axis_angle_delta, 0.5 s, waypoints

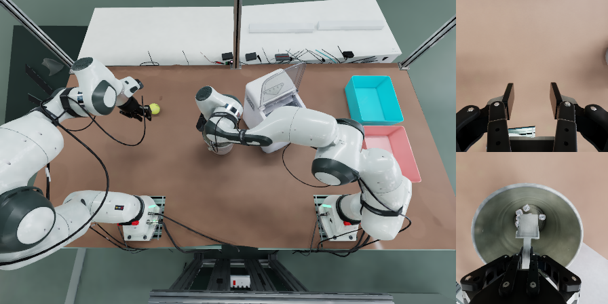R 368 62 157, -5 -20 -98, 96 -29 1, 19. L 413 457 273, 0 -12 -99, -1 -99 12, 45. Camera -31 43 1066, 32 1 -95, 0 -100 -1

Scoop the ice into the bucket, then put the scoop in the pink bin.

right position: -0.3 -1.4 13.1; rotation: 0.86 -0.17 0.48 3.2; gripper: 0.0
left position: 0.0 0.0 0.0; gripper: 4.4
